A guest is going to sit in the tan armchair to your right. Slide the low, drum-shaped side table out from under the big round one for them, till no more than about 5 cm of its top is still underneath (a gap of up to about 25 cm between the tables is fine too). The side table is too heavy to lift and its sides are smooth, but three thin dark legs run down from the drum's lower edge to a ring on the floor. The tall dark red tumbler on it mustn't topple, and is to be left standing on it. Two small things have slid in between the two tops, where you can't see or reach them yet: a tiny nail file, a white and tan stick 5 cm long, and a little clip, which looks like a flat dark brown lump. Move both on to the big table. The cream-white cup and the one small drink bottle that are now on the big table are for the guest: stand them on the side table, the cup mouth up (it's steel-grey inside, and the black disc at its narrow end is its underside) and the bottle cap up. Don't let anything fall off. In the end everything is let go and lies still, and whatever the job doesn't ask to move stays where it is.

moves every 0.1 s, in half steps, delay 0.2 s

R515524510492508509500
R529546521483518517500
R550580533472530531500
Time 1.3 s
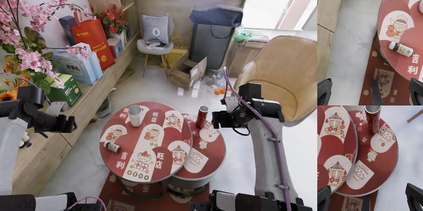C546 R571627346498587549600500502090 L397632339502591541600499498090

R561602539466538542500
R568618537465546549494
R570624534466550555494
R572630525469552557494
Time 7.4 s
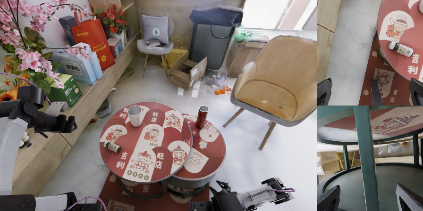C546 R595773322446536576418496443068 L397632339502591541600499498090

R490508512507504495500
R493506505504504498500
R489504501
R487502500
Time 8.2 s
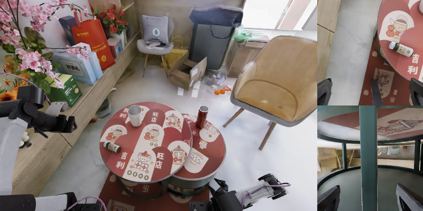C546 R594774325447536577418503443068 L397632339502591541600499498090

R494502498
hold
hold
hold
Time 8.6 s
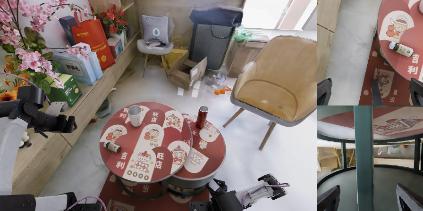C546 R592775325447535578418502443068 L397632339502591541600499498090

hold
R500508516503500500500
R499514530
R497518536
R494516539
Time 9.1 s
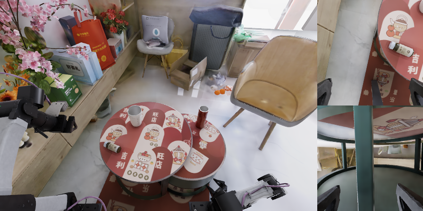C546 R592775326447535578418502443068 L397632339502591541600499498090

R498514534
R499512530
R495512525
R494510523
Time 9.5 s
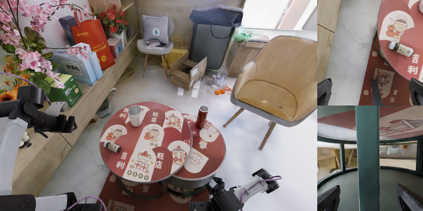C546 R590778331446534577418502442068 L397632339502591541600499498090

R495508522
R495508522
R498506522
R498506519
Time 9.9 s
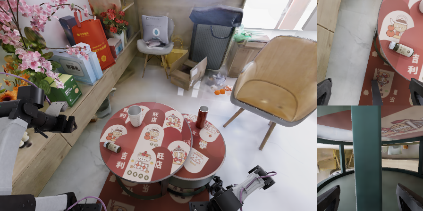C546 R588779334447535577418501443068 L397632339502591541600499498090

R501502514
R504500508
R505498507
R502498504
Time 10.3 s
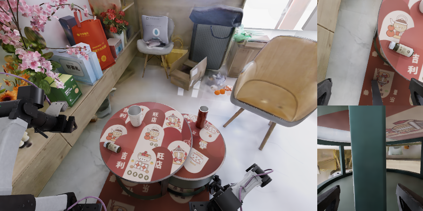C546 R588780336447535577418501443068 L397632339502591541600499498090

R502498504504500498460
R500498503504500498460
R500498503503500500460
R506498505505500497472
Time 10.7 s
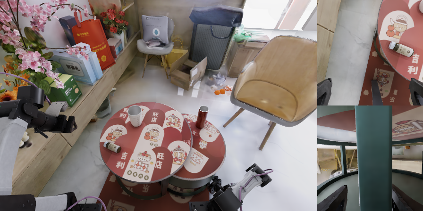C546 R587780336447534578417500444028 L397632339502591541600499498090

R512498507505500497481
R512498507504500495482
R512498507504500495481
R528500507493508505490
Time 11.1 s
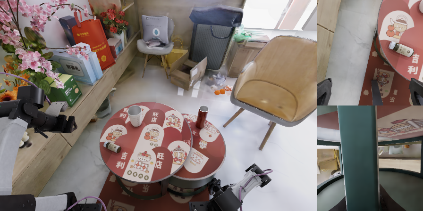C546 R586780335447534578417500444020 L397632339502591541600499498090

R542502508483516515490
R552504509475522521490
R564506510468528530490
R562506509468526530490
R559506507468524530490
R559506507468524530490
R559506507468524530490
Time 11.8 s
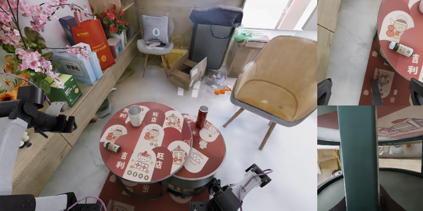C546 R586780335448534578417500444020 L397632339502591541600499498090

R559506507468524530490
R559506507469524529490
R559506507469524529490
R559506507469524529490
R565508509461530535490
R572508512456536542490
R580506513449542547490
R585506515446546551490
R593504516442548556490
R598506515438552558490
R600508514438550558490
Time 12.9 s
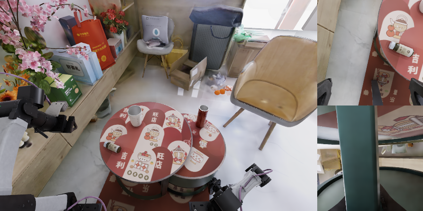C546 R587780336450534580415498448021 L397632339502591541600499498090

R595512507438548558490
R594514504438548558490
R595512500438548558490
R598514500438548555490
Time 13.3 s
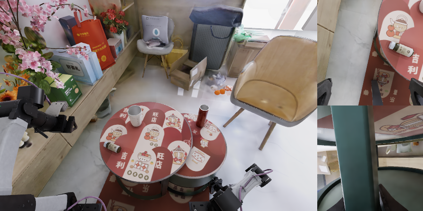C546 R590780338453534581413495451023 L397632339502591541600499498090

R599518498439546553490
R601522497440546552490
R602524495441546550490
R600528494441546547490
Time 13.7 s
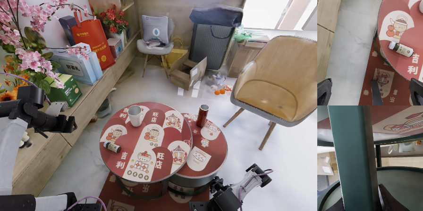C546 R593780339454534582412493453025 L397632339502591541600499498090

R606526490437550549490
R606524490438550555479
R604524489438550551478
R604526486440548549478
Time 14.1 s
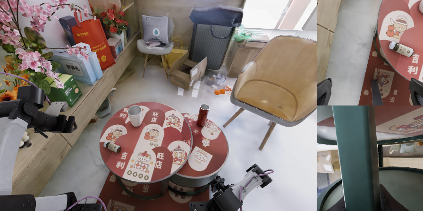C546 R596780340455534583411496454024 L397632339502591541600499498090

R605530485440548549490
R609528486439550546490
R613524484441550545490
R613528484441550545490
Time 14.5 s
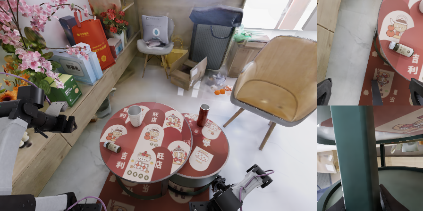C546 R597780340456533583411495455025 L397632339502591541600499498090

R615532482440550542490
R618530482440550542490
R619528480442550540490
R620524479442550540490
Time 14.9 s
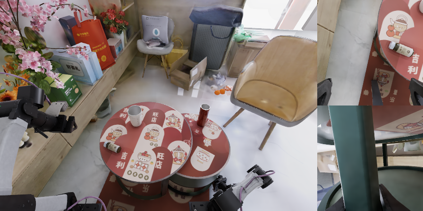C546 R600780341457533584410494457025 L397632339502591541600499498090

R620524479443550539490
R621524477441550537490
R624526477441550537490
R628530475441550537490
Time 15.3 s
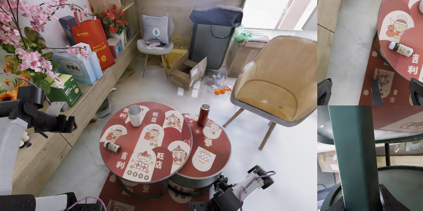C546 R602780341458533585410494458026 L397632339502591541600499498090

R631526475443550536490
R631530475443550536490
R628534472443550536490
R625530470443550536490
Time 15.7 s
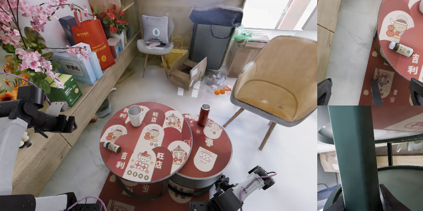C546 R605780342460533585409494460026 L397632339502591541600499498090

R623534469444550534490
R620528466444550534490
R621524464444550534490
R623522463444550534490
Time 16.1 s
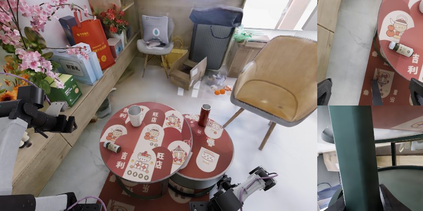C546 R608780342462533586408494461027 L397632339502591541600499498090

R625526463444550534490
R632528460444552534490
R636532459444552534490
R636528459445552533490
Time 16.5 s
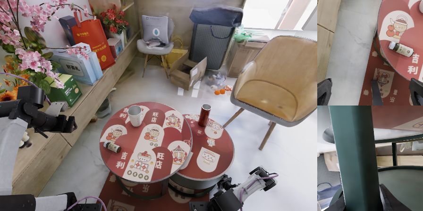C546 R609780343462533586408494462027 L397632339502591541600499498090

R632526455445552533490
R638532450439556538476
R629532452441556545477
R628530450441556545477
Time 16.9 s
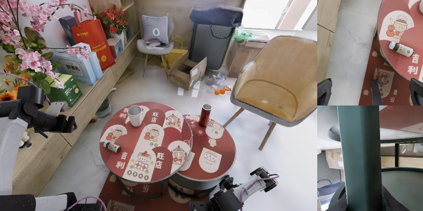C546 R613780343464533587407499463024 L397632339502591541600499498090

R627528448440556542477
R622530447442554543490
R624526446442554543490
R628520444442556543490
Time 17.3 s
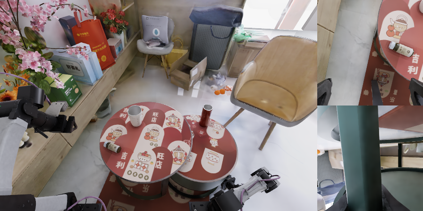C546 R616780343466533588407498464025 L397632339502591541600499498090

R627524441442556543490
R627528441442556543490
R630526441442556543490
R632528439442556543490
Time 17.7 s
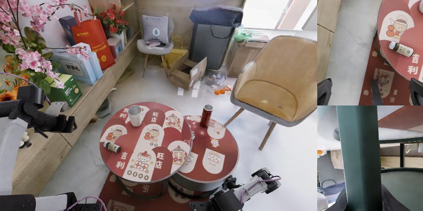C546 R618780343467533588406498466025 L397632339502591541600499498090

R631528436443556542490
R630530435443556542490
R628530434443556542490
R627526433445556543490
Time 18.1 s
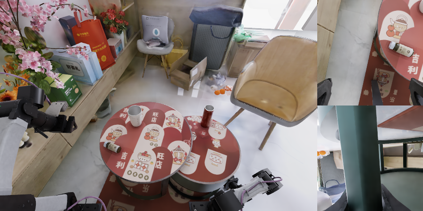C546 R622780342469534589405497468026 L397632339502591541600499498090

R620526435445554543490
R618528434446554541490
R619530432446554541490
R618530434446554541490
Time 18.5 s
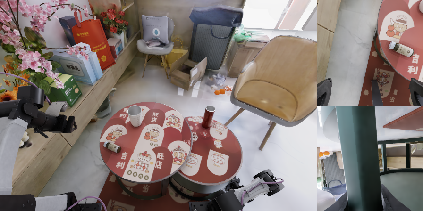C546 R624780342471534589405497470026 L397632339502591541600499498090

R614530435446552541490
R608530436446552541490
R604528435446552541490
R601528435448550542490
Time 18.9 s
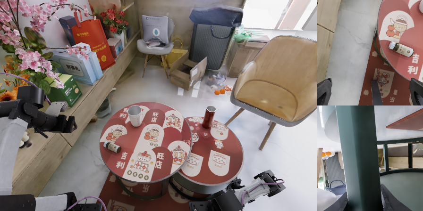C546 R626780342472535589404496471027 L397632339502591541600499498090

R601526435448550542490
R601526435448550542490
R600524437446550541490
R600524437448550542490
R601524435448550542490
R600524437448550542490
R600524437448550542490
R600524437448550542490
R597528432448552542490
R592532428446552544490
R596530423447554547490
R599530418447556550490
R602528412447558552490
R604524409447558552490
R604520407448558555490
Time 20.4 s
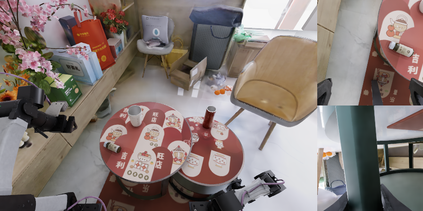C546 R627780341473535590404496473027 L397632339502591541600499498090

R600520408448558558490
R596522410449556559490
R592524412450554562490
R590528414451554563490
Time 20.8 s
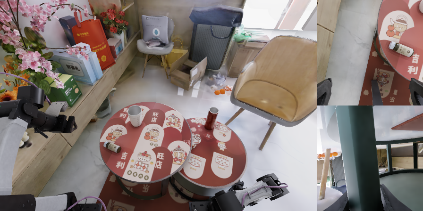C546 R631780338477535591403495477027 L397632339502591541600499498090

R586524413452554566490
R585526411453554568490
R579530409453554568490
R576528410455554569490
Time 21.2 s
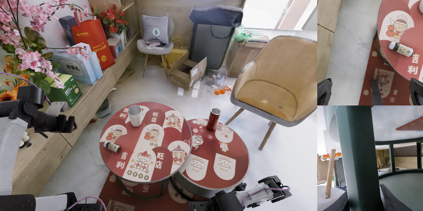C546 R634780336480536591402494480028 L397632339502591541600499498090

R571530409455554572490
R567534408456554573490
R564536408456554573490
R563534407455554574490
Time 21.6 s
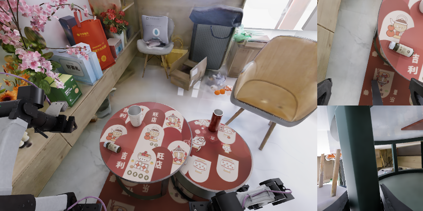C546 R638780334482535592402493483028 L397632339502591541600499498090

R560530404457554576490
R558524403457554576490
R558522403457554578490
R558524403457552578490
